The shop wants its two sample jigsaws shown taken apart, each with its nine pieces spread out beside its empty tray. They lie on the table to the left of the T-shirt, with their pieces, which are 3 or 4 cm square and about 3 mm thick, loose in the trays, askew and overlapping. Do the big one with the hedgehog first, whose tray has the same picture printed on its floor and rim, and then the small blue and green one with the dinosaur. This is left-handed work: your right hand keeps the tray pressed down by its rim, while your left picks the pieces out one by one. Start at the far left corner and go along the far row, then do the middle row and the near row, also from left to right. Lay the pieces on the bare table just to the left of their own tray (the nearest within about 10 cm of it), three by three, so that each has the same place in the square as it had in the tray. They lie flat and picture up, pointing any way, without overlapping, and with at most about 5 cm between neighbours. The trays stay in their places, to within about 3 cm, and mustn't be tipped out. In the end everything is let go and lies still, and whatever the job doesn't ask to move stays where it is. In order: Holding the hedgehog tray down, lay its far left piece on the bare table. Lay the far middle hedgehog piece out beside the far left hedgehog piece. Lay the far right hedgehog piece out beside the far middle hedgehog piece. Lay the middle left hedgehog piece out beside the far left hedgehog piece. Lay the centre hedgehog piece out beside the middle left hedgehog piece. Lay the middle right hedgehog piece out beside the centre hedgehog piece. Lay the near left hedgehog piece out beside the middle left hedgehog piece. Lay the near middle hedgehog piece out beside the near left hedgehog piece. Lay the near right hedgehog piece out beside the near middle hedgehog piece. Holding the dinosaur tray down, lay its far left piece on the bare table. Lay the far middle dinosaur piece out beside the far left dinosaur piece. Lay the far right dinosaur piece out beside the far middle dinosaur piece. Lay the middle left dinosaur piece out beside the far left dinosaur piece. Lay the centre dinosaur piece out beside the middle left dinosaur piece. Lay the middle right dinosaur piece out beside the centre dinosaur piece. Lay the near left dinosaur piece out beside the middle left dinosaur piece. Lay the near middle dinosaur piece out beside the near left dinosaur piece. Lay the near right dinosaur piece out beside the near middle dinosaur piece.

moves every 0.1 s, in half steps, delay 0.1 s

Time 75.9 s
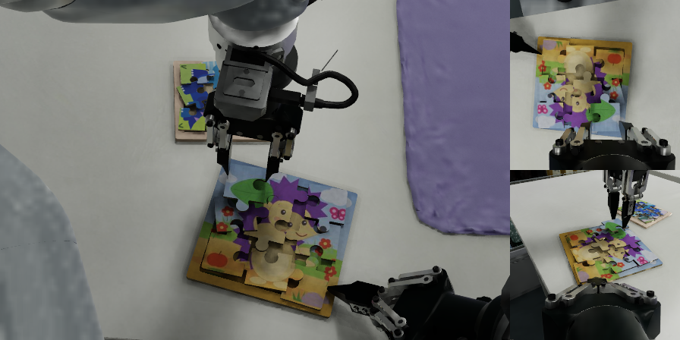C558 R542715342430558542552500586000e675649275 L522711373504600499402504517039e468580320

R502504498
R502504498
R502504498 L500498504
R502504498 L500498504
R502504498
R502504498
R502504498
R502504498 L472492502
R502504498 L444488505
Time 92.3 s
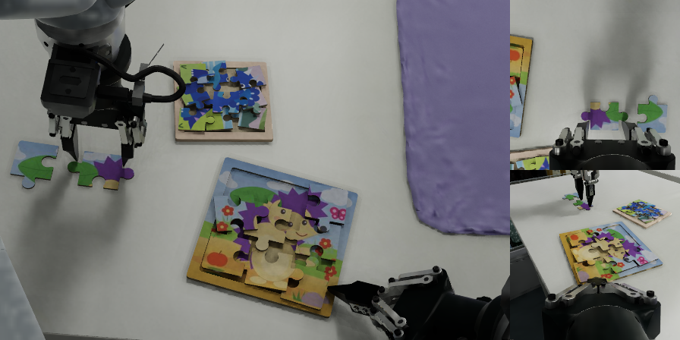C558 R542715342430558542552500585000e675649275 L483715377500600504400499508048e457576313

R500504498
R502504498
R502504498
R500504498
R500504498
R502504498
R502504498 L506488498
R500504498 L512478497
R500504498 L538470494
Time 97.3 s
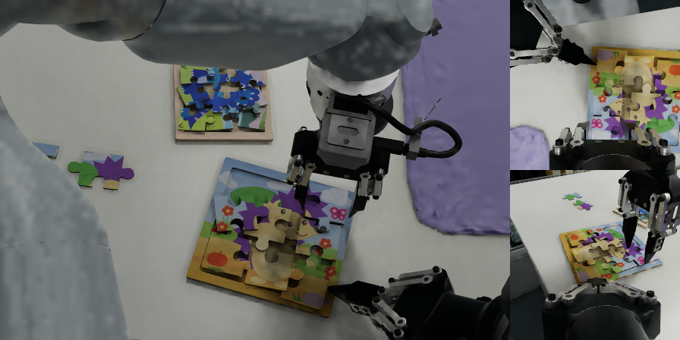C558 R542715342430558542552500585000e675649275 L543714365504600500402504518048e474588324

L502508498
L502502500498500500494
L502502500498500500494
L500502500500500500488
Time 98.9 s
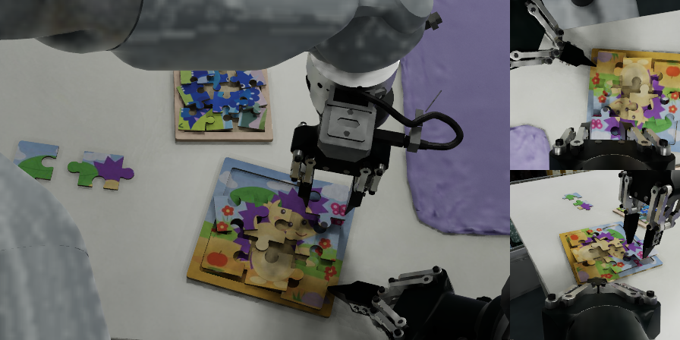C558 R542715342430558542552500585000e675649275 L543712364504600499402504518039e470592324

L502496502
hold
hold
hold
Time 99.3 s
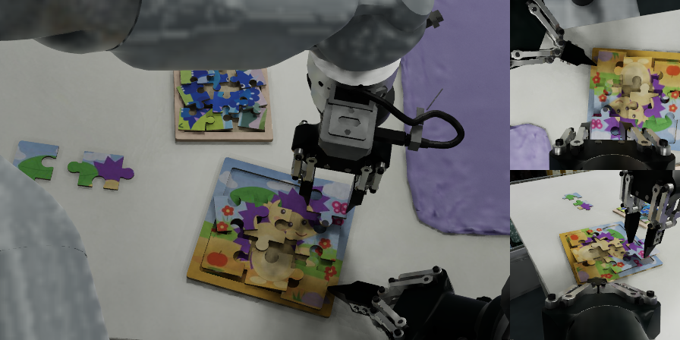C558 R542715342430558542552500585000e675649275 L543711365505600499402505518039e468592323

hold
L472494504
L446486507502498500500
L427488514504494500500
L427494510
L430498506502496500500
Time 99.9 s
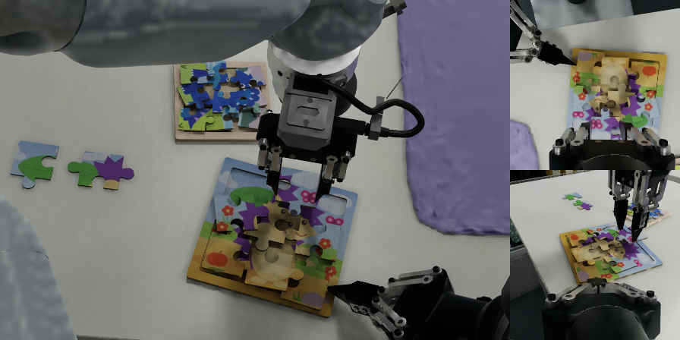C558 R542715342430558542552500585000e675649275 L533709366505600500401505517039e461591320

L427498508
L427500508502496500500
L429502510
L431504508
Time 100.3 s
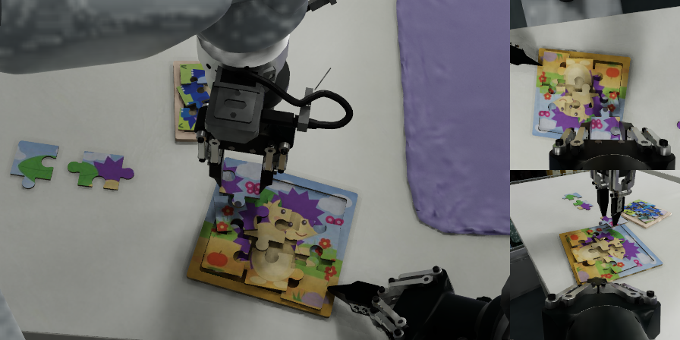C558 R542715342430558542552500585000e675649275 L519709368505600502401505514039e452591315

L435506509502496500500
L441506509
L458504506e493482490
L470506504e502480496
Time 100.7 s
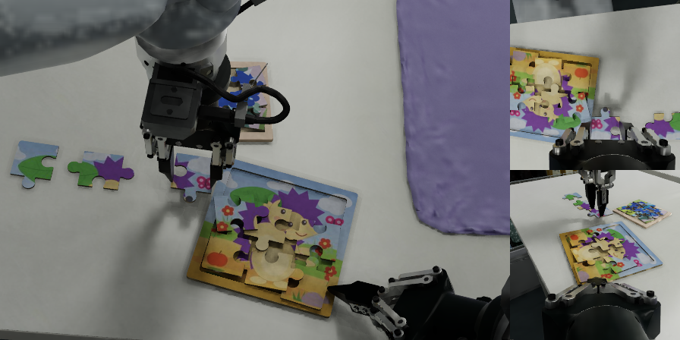C558 R542715342430558542552500585000e675649275 L507711369505600502401505513039e445591310

L468508508
L474510507
L478508505500496500500
L482508501e508482502
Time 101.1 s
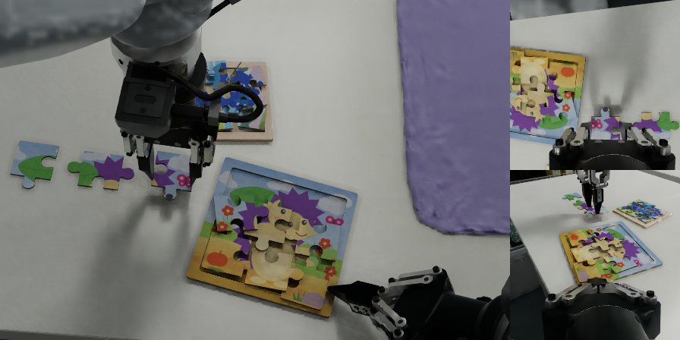C558 R542715342430558542552500585000e675649275 L502712370505600503401505513039e445589310

L486512501e514480505
L486512503
L488512503
L492508502
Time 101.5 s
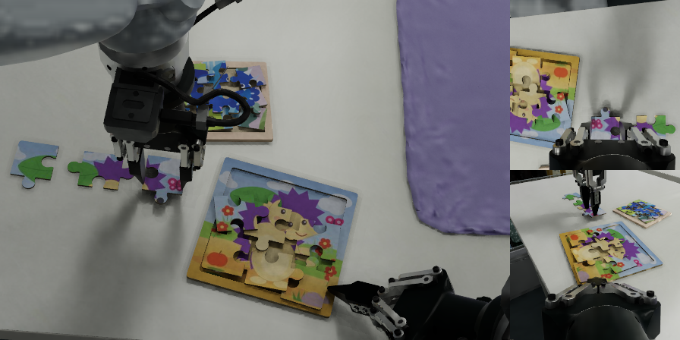C558 R542715342430558542552500585000e675649275 L500714370505600503401505512039e446587310

L496506502500500502514e518480507
L498504502500500502508e524474509
L494498504502500502505
L492498504
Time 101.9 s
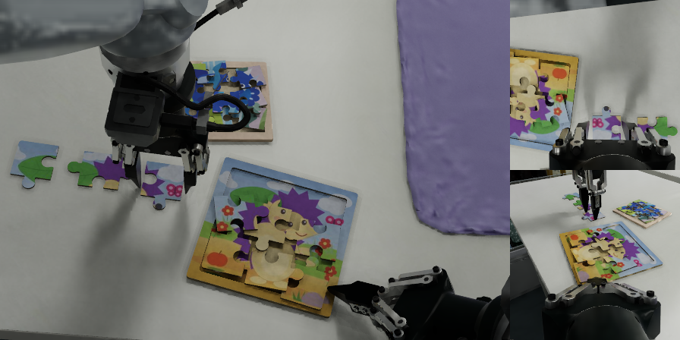C558 R542715342430558542552500585000e675649275 L500715370505600503401504512048e448586311

L496500502
hold
hold
hold
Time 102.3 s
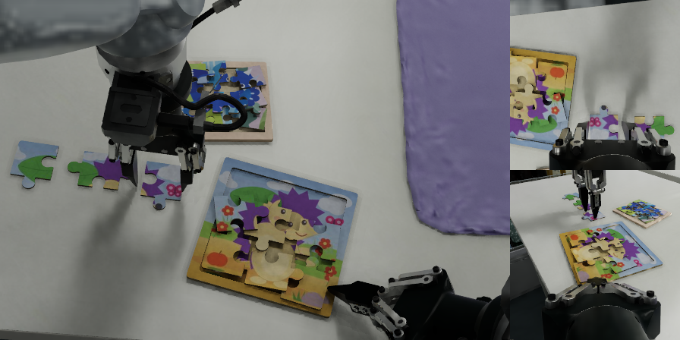C558 R542715342430558542552500585000e675649275 L499715370505600503401504512048e448585311

hold
hold
hold
L502486498
L504474498
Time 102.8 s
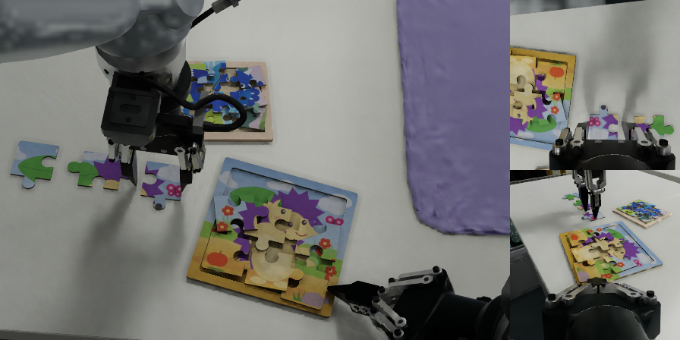C558 R542715342430558542552500585000e675649275 L499715370504600503401504512048e449584311

L525466489498494502500
L541464478498486504500e534456506
L558478469498486504500e543460514
L552492469498488504500
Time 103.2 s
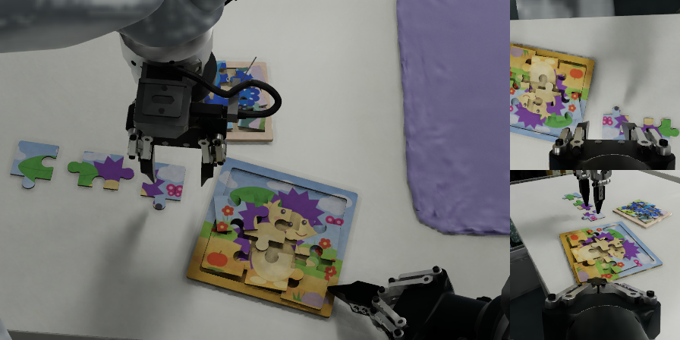C558 R542715342430558542552500585000e675649275 L505709368503600503400503504048e452579311

L544502470496490504500
L535502478498492504500
L529500488500494502500
L523502487498496502500
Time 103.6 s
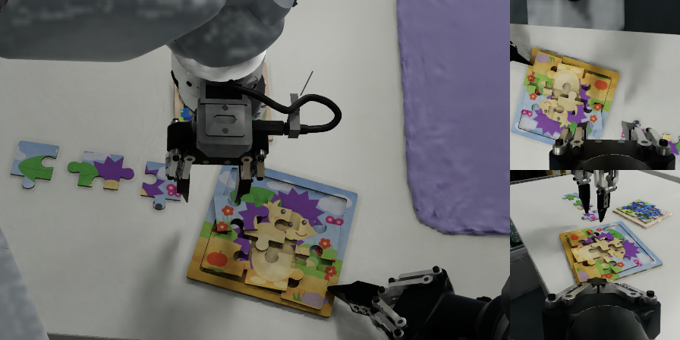C558 R542715342430558542552500585000e675649275 L513709363500600501400500496048e458576314

L521506489498496500500
L519508491500496500500
L515508489
L517508489
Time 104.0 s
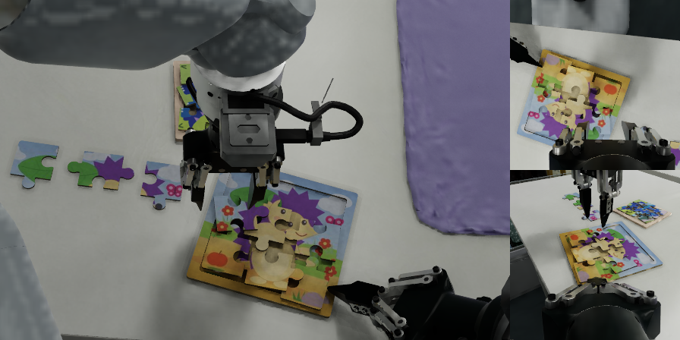C558 R542715342430558542552500585000e675649275 L516710362500600501400500493048e460576315

L517508491498498500500
L515508491
L510504495500498500500
L506502496
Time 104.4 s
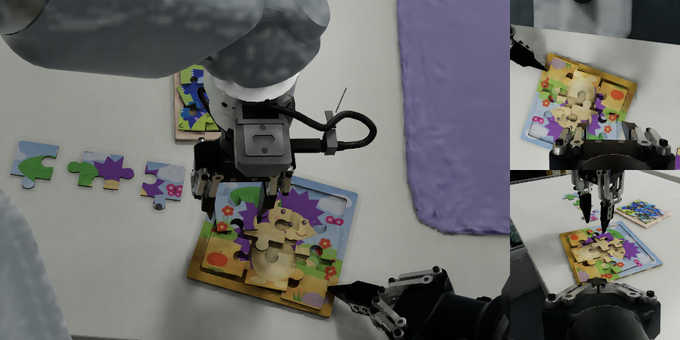C558 R542715342430558542552500585000e675649275 L519711360499600500400499491048e462577316

L504502496
L504502496
L504500496
L504500496
hold
